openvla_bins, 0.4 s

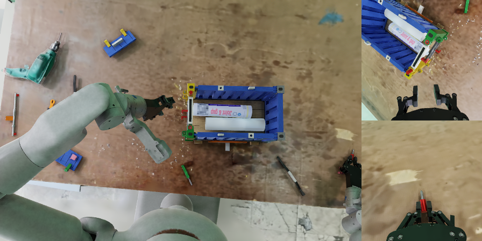R 664 152 1117, 30 -74 60, 94 35 -4, 11. L -48 -33 826, 43 -1 90, -76 54 37, 29. Camera 1150, 0 -12 -99

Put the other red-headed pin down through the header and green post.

129 125 104 128 128 128 0 128 128 128 128 128 128 110
